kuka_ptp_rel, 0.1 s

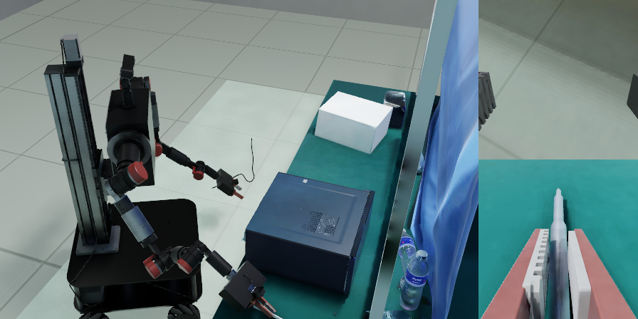R joints 124 -62 -36 -90 11 77 -24, 488 -831 20, 68 -52 -52, -61 -79 0, 10. L joints -91 -100 84 -50 24 5 -13, 544 380 -453, 73 -2 -68, -1 -100 2, 70. Torso joints 257. Base. Camera 260 -1901 1342, 10 82 -56, 99 -12 0

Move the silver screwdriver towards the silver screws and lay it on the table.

R: GRIP(0.0)
